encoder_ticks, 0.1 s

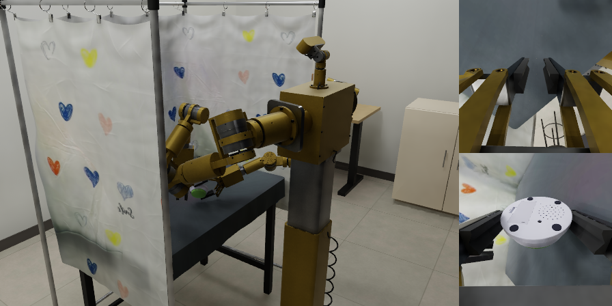R joints 107 -114 -95 -63 20 23 21, 437 165 68, 63 68 -37, 5 -51 -86, 85. L joints 27 71 -42 -108 -66 129 -35, 386 318 121, 8 2 -100, -76 -64 -7, 23. Camera -675 1445 875, 55 -76 -34, -81 -59 0
3271,746,964,1333,2270,2312,2292,85,2355,2852,1567,817,1300,3516,1649,23

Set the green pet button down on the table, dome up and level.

3287,744,984,1309,2201,2345,2619,44,2339,2832,1594,815,1275,3488,1638,24
